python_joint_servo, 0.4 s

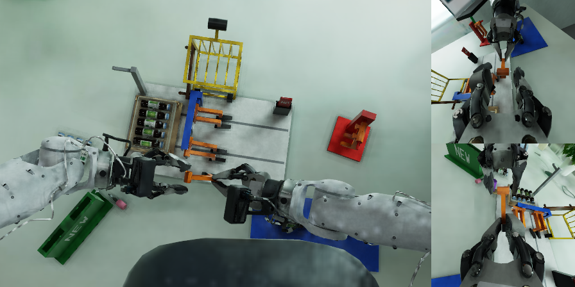R joints -17 -41 -28 -104 -56 6 -15, 331 5 101, 28 90 -32, 92 -16 35, 7. L joints 27 -39 8 -84 78 -22 47, 332 70 126, -5 -97 -24, -93 14 -34, 39. Camera 183 5 1028, 24 0 -97, 0 -100 0
right.servo_j([-0.298, -0.718, -0.483, -1.823, -0.973, 0.105, -0.267])
right.gripper.move(0.007)
left.servo_j([0.479, -0.689, 0.141, -1.472, 1.356, -0.392, 0.812])
left.gripper.move(0.039)

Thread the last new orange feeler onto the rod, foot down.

right.gripper.move(0.000)
left.servo_j([0.414, -0.552, 0.153, -1.550, 1.427, -0.464, 0.775])
